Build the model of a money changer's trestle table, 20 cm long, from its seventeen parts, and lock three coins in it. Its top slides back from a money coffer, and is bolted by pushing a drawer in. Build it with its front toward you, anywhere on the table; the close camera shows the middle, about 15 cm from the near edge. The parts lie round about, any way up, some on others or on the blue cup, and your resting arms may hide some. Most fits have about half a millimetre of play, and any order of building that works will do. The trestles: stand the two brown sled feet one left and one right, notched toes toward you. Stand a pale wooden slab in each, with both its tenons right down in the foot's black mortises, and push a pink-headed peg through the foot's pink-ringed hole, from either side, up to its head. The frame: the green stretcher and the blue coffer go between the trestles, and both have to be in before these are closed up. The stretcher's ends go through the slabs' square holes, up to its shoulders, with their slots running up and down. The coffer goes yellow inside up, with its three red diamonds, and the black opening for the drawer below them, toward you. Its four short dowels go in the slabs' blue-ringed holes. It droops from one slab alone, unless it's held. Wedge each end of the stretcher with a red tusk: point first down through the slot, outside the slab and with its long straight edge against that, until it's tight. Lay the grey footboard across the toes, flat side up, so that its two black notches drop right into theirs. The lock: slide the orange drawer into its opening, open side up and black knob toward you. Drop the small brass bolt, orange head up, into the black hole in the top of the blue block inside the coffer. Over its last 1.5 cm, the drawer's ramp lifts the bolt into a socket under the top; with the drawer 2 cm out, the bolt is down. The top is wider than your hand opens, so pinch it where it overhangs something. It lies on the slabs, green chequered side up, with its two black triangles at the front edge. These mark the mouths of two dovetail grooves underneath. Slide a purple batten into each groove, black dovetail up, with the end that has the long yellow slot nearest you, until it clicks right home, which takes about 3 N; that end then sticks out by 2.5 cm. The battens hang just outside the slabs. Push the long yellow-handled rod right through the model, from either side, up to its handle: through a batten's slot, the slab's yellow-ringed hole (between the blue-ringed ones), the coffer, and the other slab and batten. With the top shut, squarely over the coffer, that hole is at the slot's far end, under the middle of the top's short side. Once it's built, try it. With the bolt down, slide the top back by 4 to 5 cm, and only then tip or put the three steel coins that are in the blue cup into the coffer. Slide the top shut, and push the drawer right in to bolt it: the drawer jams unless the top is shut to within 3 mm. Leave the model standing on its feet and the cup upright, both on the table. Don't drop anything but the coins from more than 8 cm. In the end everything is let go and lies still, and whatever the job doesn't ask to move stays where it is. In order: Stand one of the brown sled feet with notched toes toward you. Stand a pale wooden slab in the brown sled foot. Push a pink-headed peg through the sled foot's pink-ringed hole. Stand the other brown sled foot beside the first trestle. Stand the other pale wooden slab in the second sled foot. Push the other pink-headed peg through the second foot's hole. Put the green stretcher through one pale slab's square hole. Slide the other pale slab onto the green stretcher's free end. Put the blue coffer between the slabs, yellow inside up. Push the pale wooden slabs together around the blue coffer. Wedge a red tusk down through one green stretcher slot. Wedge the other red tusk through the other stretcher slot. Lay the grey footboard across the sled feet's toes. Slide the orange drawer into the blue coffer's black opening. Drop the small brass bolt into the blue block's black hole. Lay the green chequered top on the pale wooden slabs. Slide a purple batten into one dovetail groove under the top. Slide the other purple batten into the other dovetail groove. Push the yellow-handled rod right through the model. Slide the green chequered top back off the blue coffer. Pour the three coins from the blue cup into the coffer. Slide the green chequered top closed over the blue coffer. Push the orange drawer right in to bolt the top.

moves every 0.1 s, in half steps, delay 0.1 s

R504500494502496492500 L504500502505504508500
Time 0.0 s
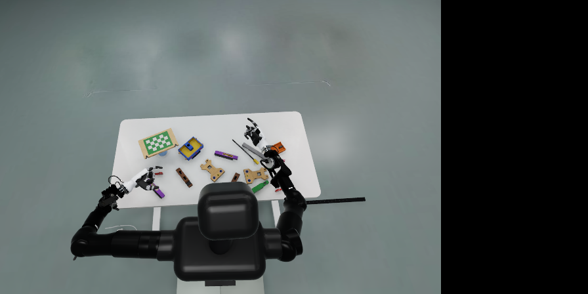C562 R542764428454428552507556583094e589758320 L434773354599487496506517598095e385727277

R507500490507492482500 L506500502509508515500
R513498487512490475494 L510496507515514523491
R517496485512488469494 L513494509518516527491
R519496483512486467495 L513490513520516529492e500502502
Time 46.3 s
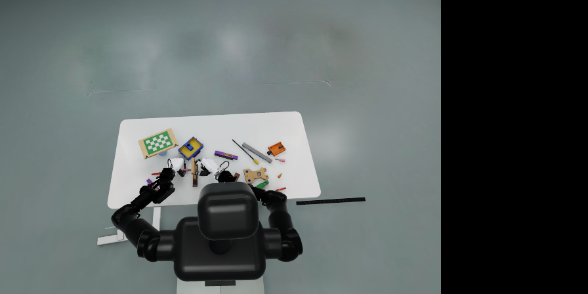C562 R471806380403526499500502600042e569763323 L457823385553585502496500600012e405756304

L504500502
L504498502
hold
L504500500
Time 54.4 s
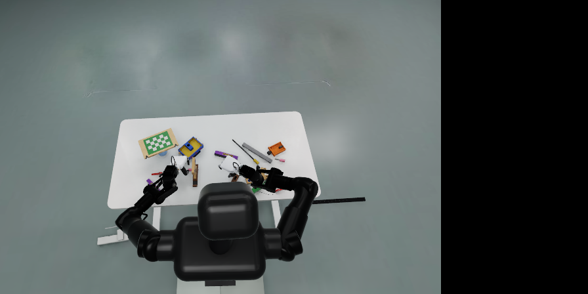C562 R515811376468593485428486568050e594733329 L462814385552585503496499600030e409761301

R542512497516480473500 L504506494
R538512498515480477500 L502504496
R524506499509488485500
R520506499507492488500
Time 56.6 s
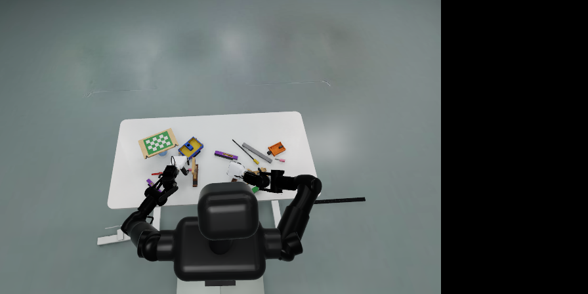C562 R529818375501600500411501546050e594728329 L462815385552585502496500600030e413767298

R500512498
R500512500
R500514500
R500514500
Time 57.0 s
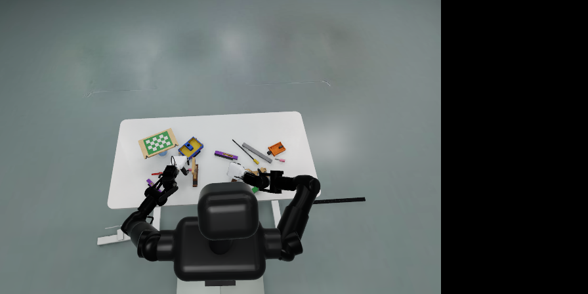C562 R529821375501600500411501546050e593729329 L462815385553585503496499600030e413767298

R500512500
R500512500e488500507
R500508498502500500460e490496505
R498500502502500500460
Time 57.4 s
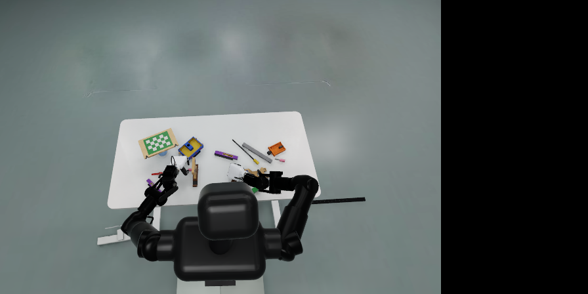C562 R530823375501600500412501547024e592730330 L462815385553585503496499600030e413767298

R496498500500500500481
R498500500500500500481
R498500500500500500481
hold
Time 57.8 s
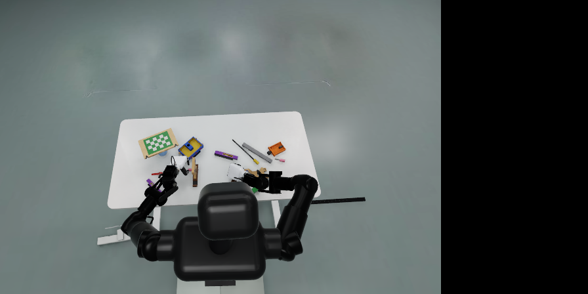C562 R529823375501600500412501547024e592729330 L462815385553585503496499600030e413767298

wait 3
R500486502
R500474502500498502490
R501472516502486502490
R502480526502476500490
R507490543502470498490
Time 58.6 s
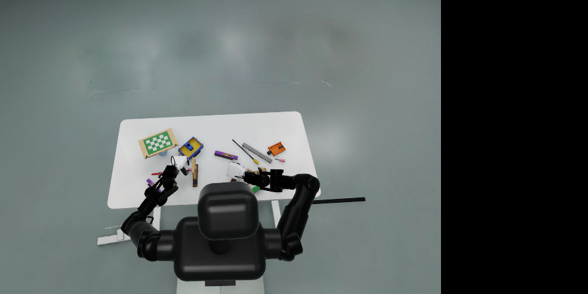C562 R529819377500600500407501538024e592727330 L462815385553585503496499600030e413767298

R507498545500468498490
R506502530502480498490
R505502524502484500490
R501504520500480500490e473504512
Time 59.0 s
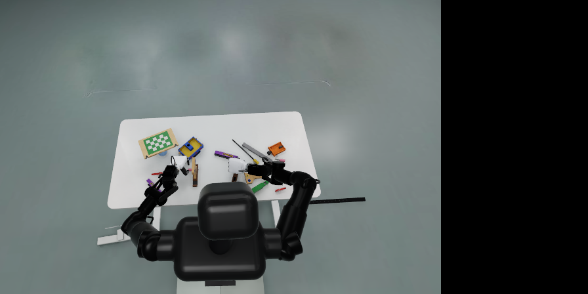C562 R530818383501600500402501520024e589727332 L462815385553585503496499600030e413767298

R505504524500482498490e471506512
R501502520500484498490
R501500514500492500490
R499502510500492500490
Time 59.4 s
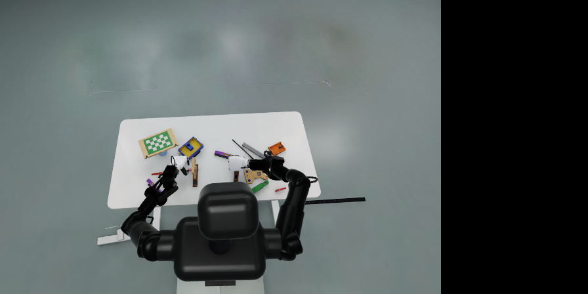C562 R530819387502600500401501510024e584729333 L462815385553585503496499600030e413767298

R499502512500488500490
R501502516500486500490
R501502514500490500490
R500502508
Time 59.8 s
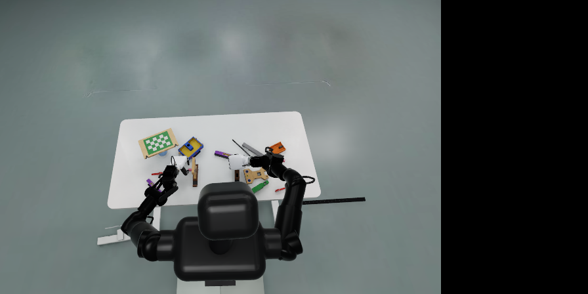C562 R531819390502600500400502501024e582731334 L462815385553585503496499600030e413767298

hold
hold
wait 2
R500506500502498502490
R500512500502496502490
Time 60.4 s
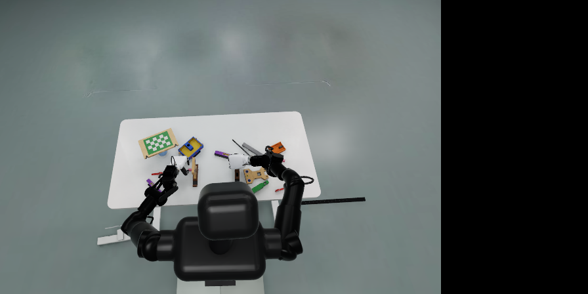C562 R530819390501600501400501500024e581733334 L462815385553585503496499600030e413767298

R502516500500494500490
R500510500
R500508500
R500510500
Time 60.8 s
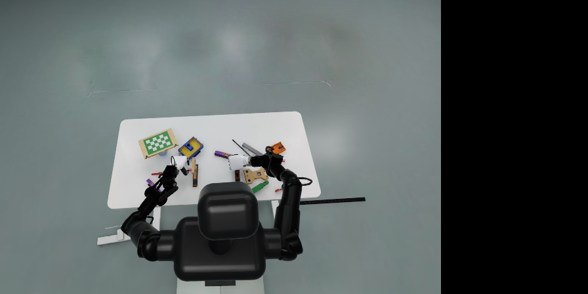C562 R530822390501600501400501498024e579735334 L462815385553585503496499600030e413767298

R500508500500500500528
R500504500500500500528
R500500500500500500518
R500500500500500500505
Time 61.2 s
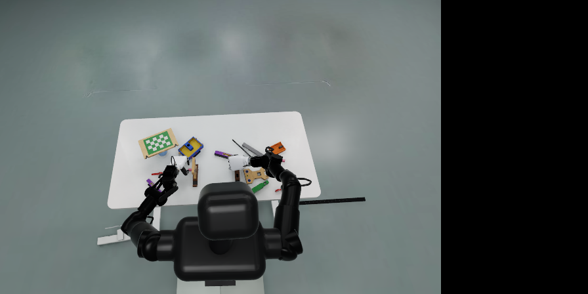C562 R531822390501600501400501498040e579736334 L462815385553585503496499600030e413767298

hold
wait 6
R500494498
R500488498
R502470502
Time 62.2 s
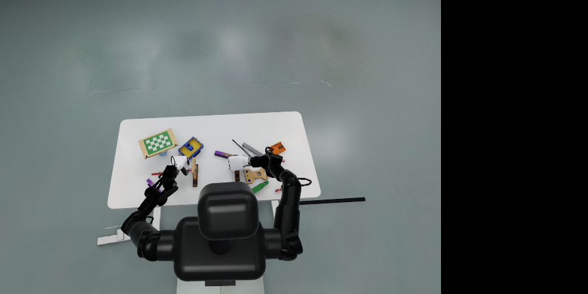C562 R530822390501600501400501497040e580734334 L462815385552585503496499600030e413767298

R504458502
R511454489502512500500
R517456477502522500500
R529462460500528500506
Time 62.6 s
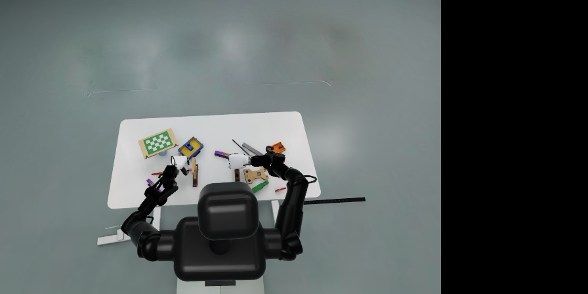C562 R531814387501600501400501505040e587726332 L462815385552585503496499600031e413767298

R533468452500534500506
R533474448500536500506
R533476450500538500505
R533480456500538502506
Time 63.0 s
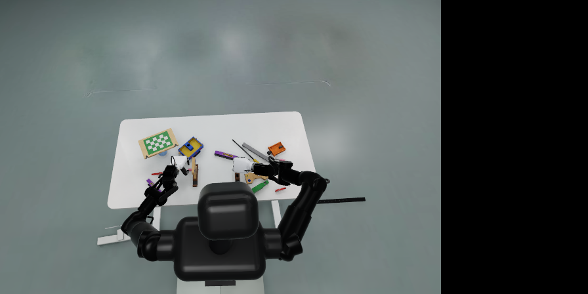C562 R537808377501600501405501531044e597717327 L462815385552585503496499600031e413767298

R533482460500538502505
R532488466500538500506
R530492470500536500505
R529496478500538500506
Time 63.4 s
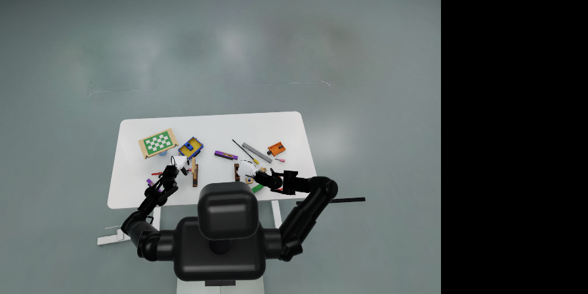C562 R544806371501600501417500556047e604715322 L462815385552585503496499600031e413767298

R529502484498538500505
R529508492498536500506
R528512498500536500505
R528516504500538500505
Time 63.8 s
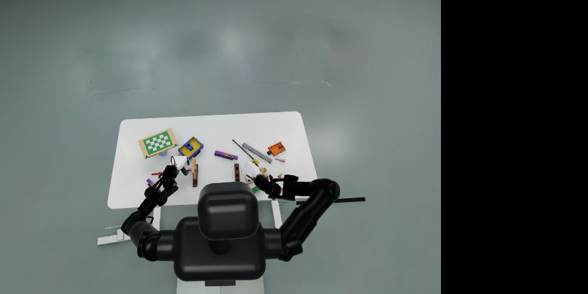C562 R550807370501600500436500577050e605718321 L462815385552585503496499600031e413767298

R526520508498538502500
R525524516500536500500e504556498
R527528520500536500500e529622460
R518524507498522502500
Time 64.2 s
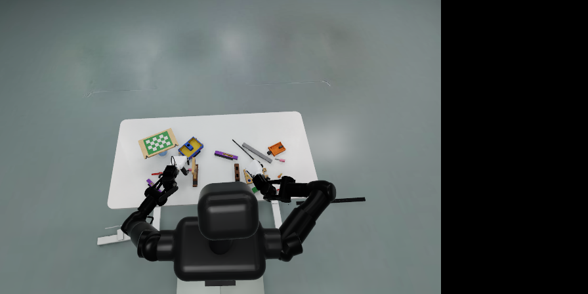C562 R554810373501600501457499590051e606728319 L462815385552585503496499600031e413767298

R524528503496524502500e515598455
R521522511498522500500e501600456
R516528505496522502500
R510522503496516502500
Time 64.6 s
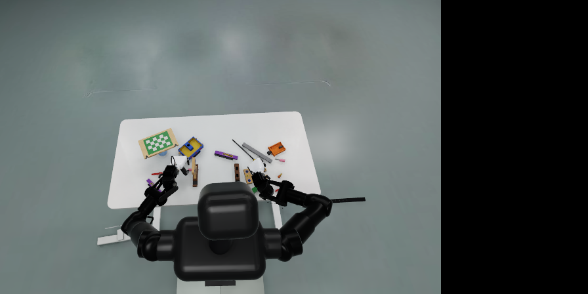C562 R558814376501600500471500596051e608746312 L462815385552585503496499600031e413767298

R504512502498510500500
R506508504500508500500e491534485
R506512504500510500500
R510514505500510500500
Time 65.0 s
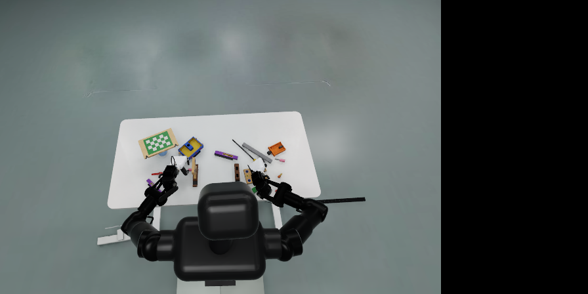C562 R560815377501600500478500598051e605754309 L462815385552585503496499600031e413767298

R508512506500510500500
R508508506500508500500
R502506502
hold
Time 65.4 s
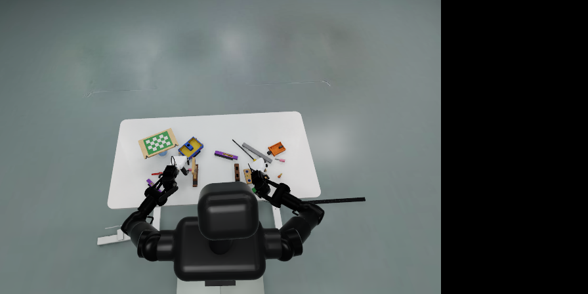C562 R560817378500600500483500599051e603758308 L462815385552585503496499600031e413767298

hold
hold
R502510500
R500516500
R500520496
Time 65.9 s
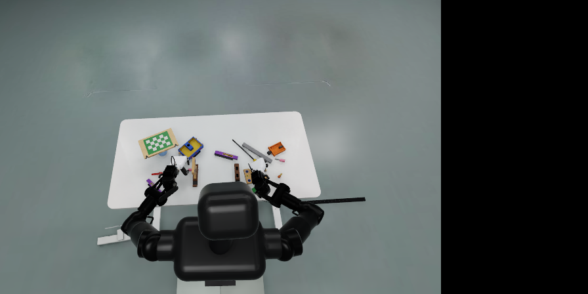C562 R561818378500600500483500599051e603759307 L462815385552585503496499600031e413767298

R498512498e491522487
R500512498e489524485
R498518496
R500518496
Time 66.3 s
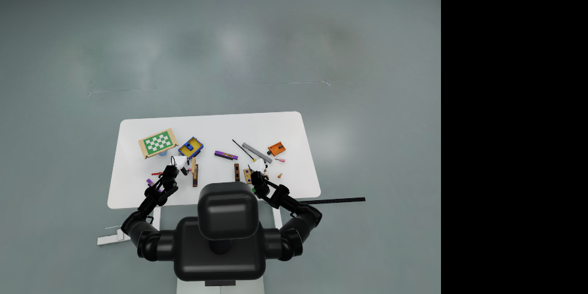C562 R561821378500600500483500599051e602761306 L462815385552585503496499600031e413767298

R500514498
R498510498498500500460
R498504498498500500460
R500502498498500500462
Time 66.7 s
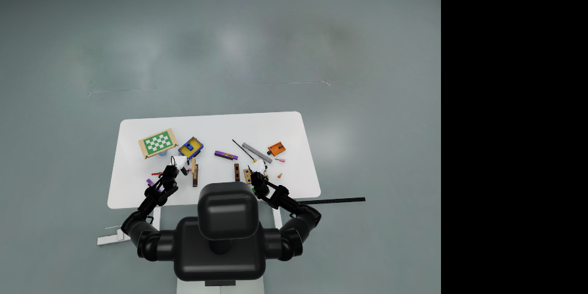C562 R561823378500600500483500599043e601762306 L462815385552585503496499600031e413767298

R500502498500500500462
R500502498500500500462
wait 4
R498488498
R498476498
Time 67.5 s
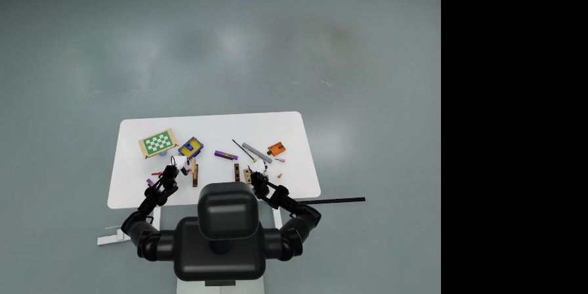C562 R560822377500600499483501599043e602762305 L462815385552585503496499600031e413767298

R494464504499502512490
R488460507499502522490
R483464509500502530490
R482470507500504536490e515500477
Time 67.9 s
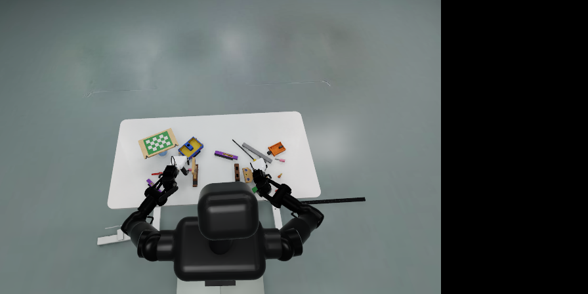C562 R557816378486599498484500599043e604761304 L462815385552585503496499600031e413767298

R484474505498504536490e514504475
R480478503496504536490
R480478503498504536490
R482478505498504538490
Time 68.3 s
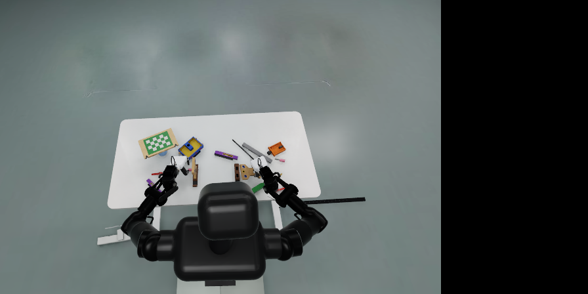C562 R552811378459591496487499599043e606761300 L462815385552585503496499600031e413767298

R484482505496504536490
R484482505498504536490
R482486505498504536490
R482488503496506536490
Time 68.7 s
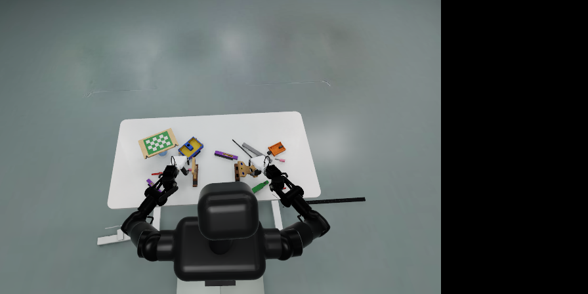C562 R547807379436576495490498599043e608761296 L462815385552585503496499600031e413767298

R480490503496504538490
R478490503498504538490
R480494505496504538490
R478496505496504538490
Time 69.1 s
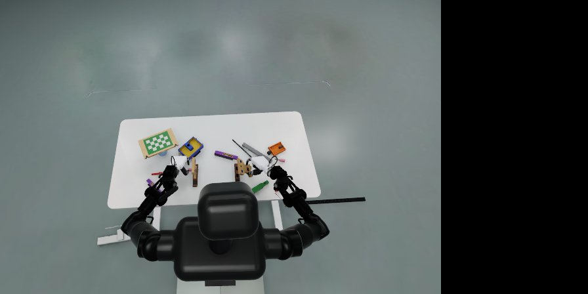C562 R542805379417556495493499600043e607764293 L462815385552585503496499600031e413767298

R478498505496504536490
R478498503496504538490
R478498505498504538490
R480500505498504534490
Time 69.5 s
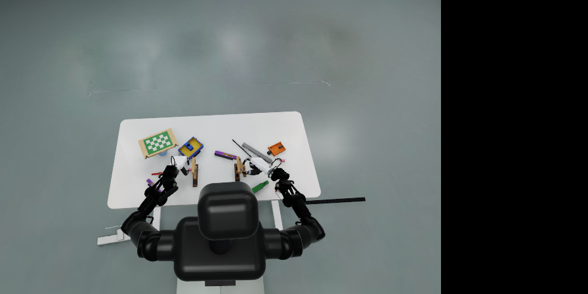C562 R538805380405531496496499600043e603768292 L462815385552585503496499600031e413767298

R486500503499502522490
R488500503499502518490
R488498503499502522490
R486500503497504524490
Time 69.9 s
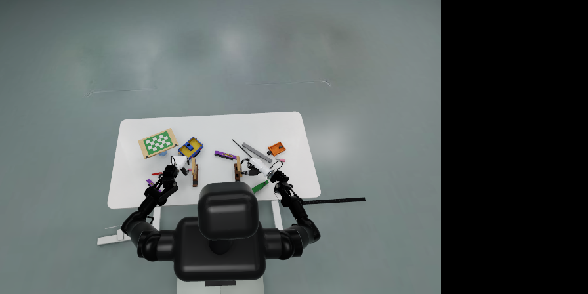C562 R535805380401515497497500600043e600771291 L462815385552585503496499600031e413767298

R490500503497502516490
R488500501499502516490
R488498503499502520490
R492500503499502514490
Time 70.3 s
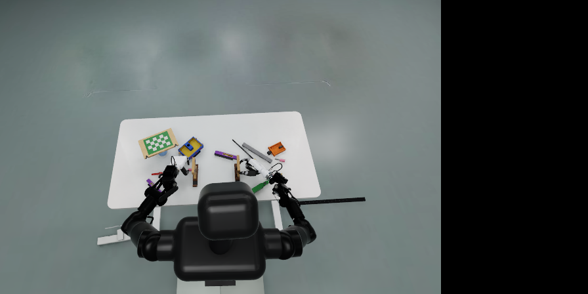C562 R532805380400502498498502600043e597773291 L462815385552585503496499600031e413767298

R498500504
R500496504
R500494504
R500494502
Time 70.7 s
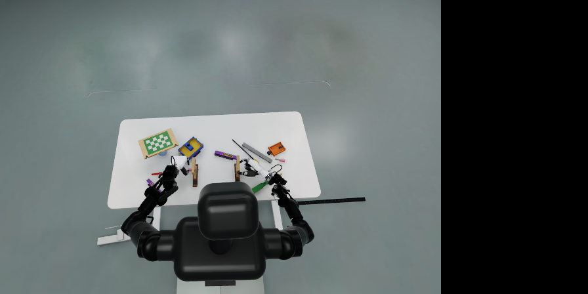C562 R532806380400500499499502600043e596774291 L462815385552585503496499600031e413767298

R500494502
R500496502
R500498502
R500496502
R500496502
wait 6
R504502502502498498490
R506506504504496498490
R504506502
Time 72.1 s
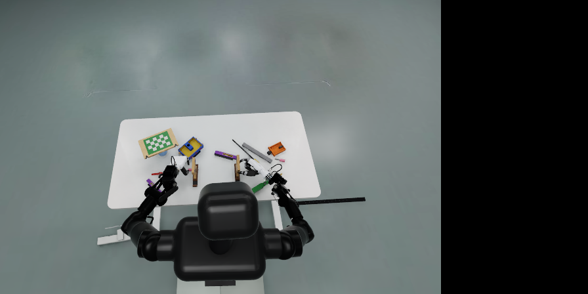C562 R532805381400500497497500600043e596774292 L462815385552585503496499600031e413767298

R502504502
hold
hold
R498502498
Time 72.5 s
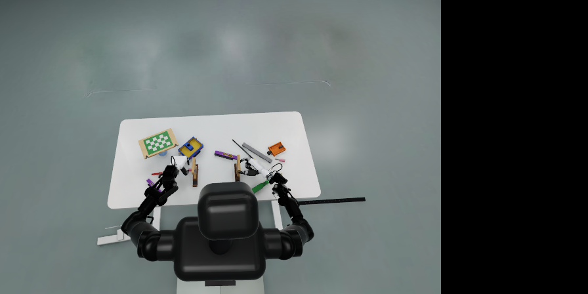C562 R533806381400500497497500600043e595774293 L462815385552585503496499600031e413767298

R498504496
R498502496
R498502498
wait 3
R500502498
R502502500
R502502498
R502502496
R498502496
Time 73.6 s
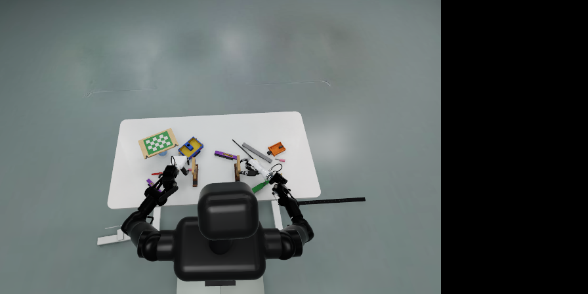C562 R533806381400500497497500600043e595774292 L462815385552585503496499600031e413767298

R496502498
R496502500
R496502502
R500502504
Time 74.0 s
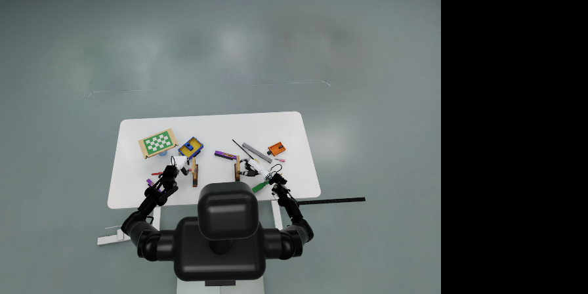C562 R532806381400500497497500600043e595774292 L462815385552585503496499600031e413767298

R502502504
R504502500
R504502498
R502502496
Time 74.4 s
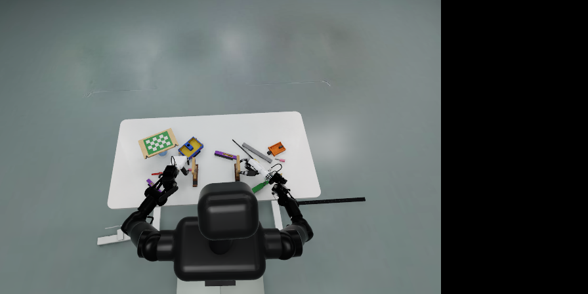C562 R532807381400500497497500600043e595774293 L462815385552585503496499600031e413767298

R502502496
R500502496
R498502496
R498504500
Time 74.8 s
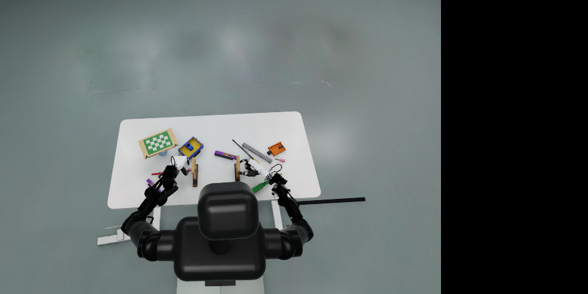C562 R532807381400500497497500600043e595774293 L462815385552585503496499600031e413767298

R498504502
hold
R502500502
R502500500
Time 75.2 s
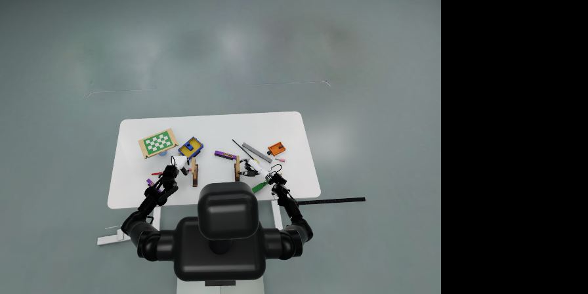C562 R532807381400500497497500600043e595774293 L462815385552585503496499600031e413767298

R500502498
R500506498
R500508498
R500506500
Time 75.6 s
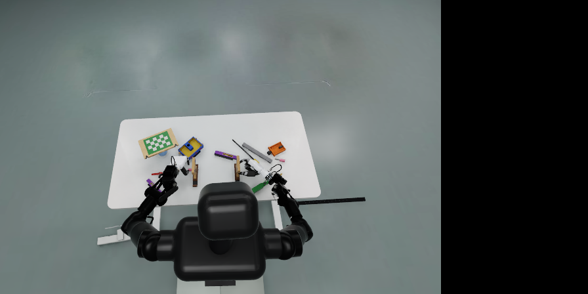C562 R532808381400501497497500600043e595774293 L462815385552585503496499600031e413767298

R500502500
hold
hold
R500506500
R500512500
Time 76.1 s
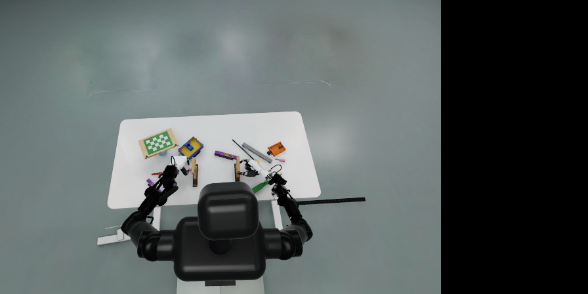C562 R532809381400501497497500600043e594774293 L462815385552585503496499600031e413767298

R500510500
R500510500
R500512500
R500510500
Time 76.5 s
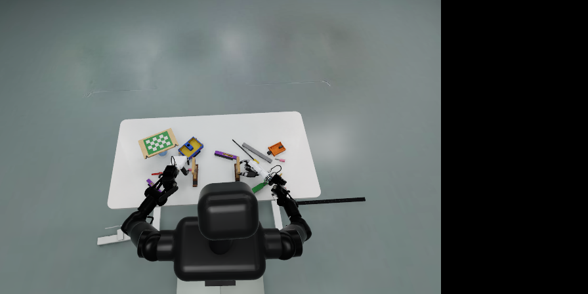C562 R533811381400501497497500600043e593775294 L462815385552585503496499600031e413767298

hold
hold
hold
R500502498498500498535
R500502498498500500535
